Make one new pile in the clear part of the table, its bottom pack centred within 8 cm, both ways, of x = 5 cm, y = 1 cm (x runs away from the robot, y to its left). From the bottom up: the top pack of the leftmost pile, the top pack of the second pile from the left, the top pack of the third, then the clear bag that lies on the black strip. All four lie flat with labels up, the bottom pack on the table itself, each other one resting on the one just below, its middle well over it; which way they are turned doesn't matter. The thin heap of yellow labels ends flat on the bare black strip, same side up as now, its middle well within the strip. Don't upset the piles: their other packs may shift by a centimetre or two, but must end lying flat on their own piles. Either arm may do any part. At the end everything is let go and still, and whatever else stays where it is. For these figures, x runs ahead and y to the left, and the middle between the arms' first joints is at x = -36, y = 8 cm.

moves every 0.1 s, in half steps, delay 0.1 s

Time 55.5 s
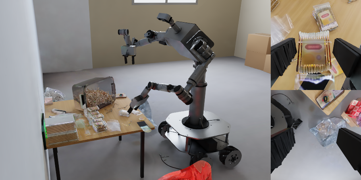C520 R486648836508600501414506551072e493620884 L492707691456582536563500577065e568635607

L429494602500462500500e464532653
L440506585502464501500
L453518570502468501500
L472534543500484500500
L485546518
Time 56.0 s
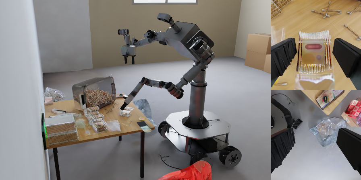C520 R486648836508600501414506551072e493620884 L474710714445582517529499596065e559641644

L494534504
L500518500
L502508501500500500514
L503504499500500500507
hold
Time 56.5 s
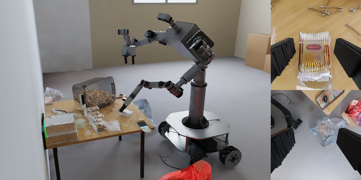C520 R486648836508600501414506551072e493620884 L472715715445582516529500596069e559641649

hold
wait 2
L501478498
L501456496
L524446485499500496500
L548442473498500493500
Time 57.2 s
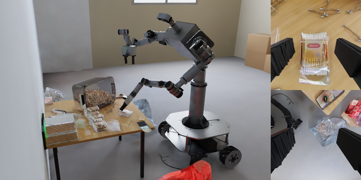C520 R486648836508600501414506551072e493620884 L474710715446582516529501596072e560642646

L580472461499500491500
L607502449498498489500
L616512450497500486500e563536448
L616520444495500485500e566534452
L594532457498498487500
